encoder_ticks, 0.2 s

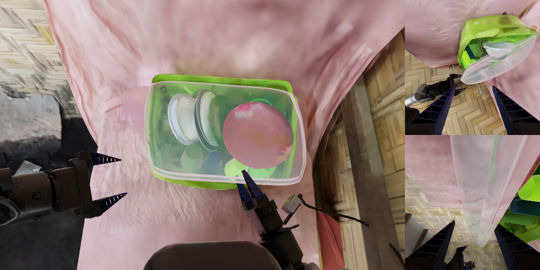R joints 41 -31 10 -140 16 -14 33, 310 -165 250, 94 34 6, 6 0 -100, 76. L joints -3 55 23 -135 103 75 -39, 305 141 288, 31 -75 -58, 94 18 28, 79. Camera 149 14 945, 37 -11 -92, -4 -99 10
2514,1693,2159,454,2229,1892,2424,76,2015,2669,2304,512,3221,2901,1602,79

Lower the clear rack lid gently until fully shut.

2548,1612,2096,464,2180,1907,2487,90,2015,2669,2304,512,3221,2901,1602,80
